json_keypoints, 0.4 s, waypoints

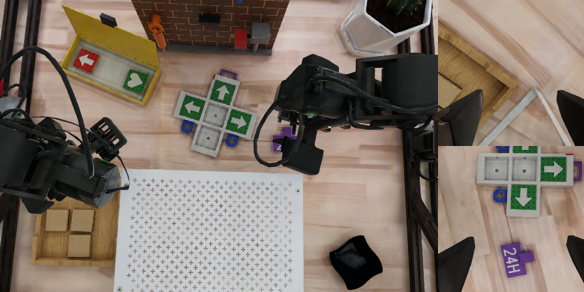R 18 -126 152, 5 43 -90, 98 -21 -5, 75. L -71 218 129, 6 -4 -100, 65 -76 7, 58. Camera -116 -12 742, 14 0 -99, 3 -100 0
{"right": {"points": [12.8, -177.2, 260.3, -28.0, -115.7, 154.5, 64.5, -135.8, 149.5]}, "left": {"points": [-77.6, 223.3, 248.4, -45.7, 188.7, 131.4, -96.2, 247.5, 126.1]}}

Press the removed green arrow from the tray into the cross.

{"right": {"points": [12.7, -177.2, 260.1, -28.7, -115.5, 154.3, 65.1, -135.9, 149.3]}, "left": {"points": [-198.7, 271.8, 220.2, -165.6, 234.5, 104.1, -188.7, 309.9, 100.2]}}
